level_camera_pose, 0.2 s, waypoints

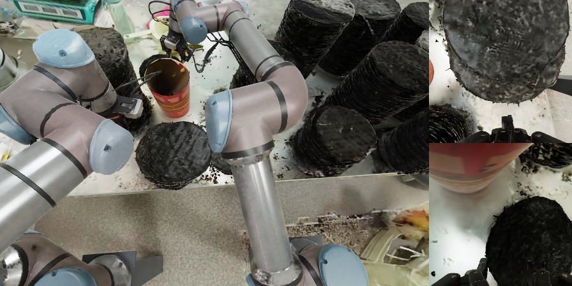R -143 660 719, -20 98 6, -93 -21 31, 51. L -241 556 291, 0 100 0, -14 0 -99, 0. Camera 749, 4 90 44, 100 -4 0
R464665430480598506407479531051 L440639323500600500486500401000

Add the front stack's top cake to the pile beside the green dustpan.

R464662430480598506407479531051 L438638323500600500486500401000
